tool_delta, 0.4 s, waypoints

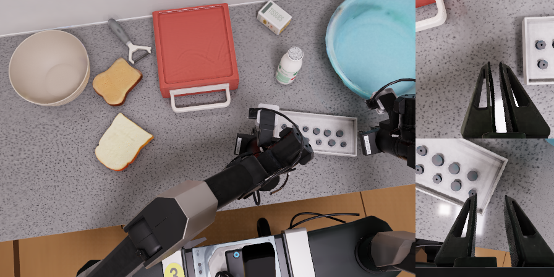R 360 859 208, -12 91 40, 96 0 30, 25. L 115 879 211, 6 77 63, 99 2 -11, 12. Camera 987, 0 98 22, 100 0 0

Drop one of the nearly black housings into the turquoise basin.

R501496503502498496499 L504441461500501498573
